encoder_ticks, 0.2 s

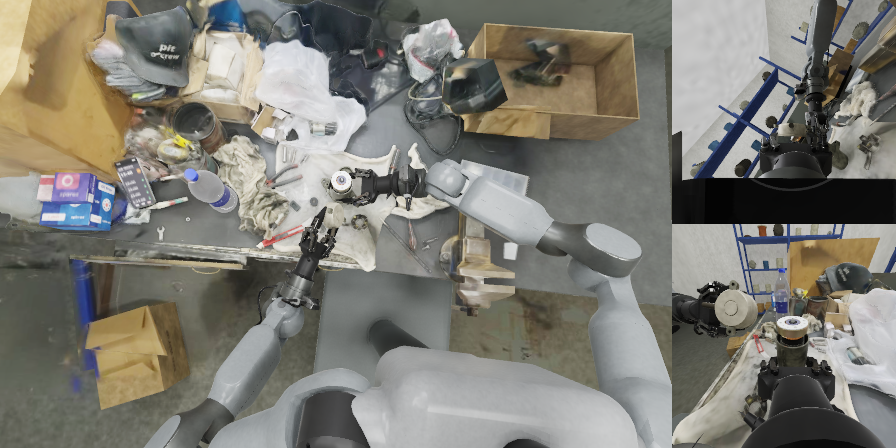R joints -5 76 -62 63 47 -2 -34, 452 261 84, -6 87 -49, 100 7 0, 63. L joints 106 -41 -21 -107 35 -14 -44, 356 270 192, 94 -31 11, -7 -51 -86, 67. Camera 185 239 1065, 17 2 -99, 12 -99 0
1993,2912,1340,2766,2581,2025,1657,63,3259,1582,1809,833,2444,1891,1547,67

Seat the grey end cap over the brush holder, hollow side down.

1993,2912,1340,2766,2581,2025,1657,56,3201,1582,1830,859,2238,1719,1607,26
